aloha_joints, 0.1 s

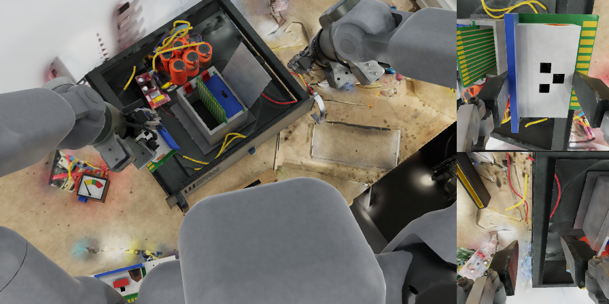R joints -116 -38 68 110 -62 38 -17, 495 -197 206, 33 17 -93, -54 84 -3, 45. L joints 96 69 -41 -123 -18 -15 8, 380 132 211, 14 -31 -94, -40 85 -34, 55. Camera 4 45 1293, 28 -5 -96, -19 -98 0
[1.682, 1.208, -0.719, -2.145, -0.319, -0.259, 0.143, 0.62, -2.021, -0.667, 1.183, 1.920, -1.074, 0.666, -0.289, 0.51]

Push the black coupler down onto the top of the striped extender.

[1.682, 1.208, -0.719, -2.145, -0.319, -0.259, 0.143, 0.16, -2.043, -0.662, 1.106, 1.845, -1.218, 0.625, -0.129, 0.51]
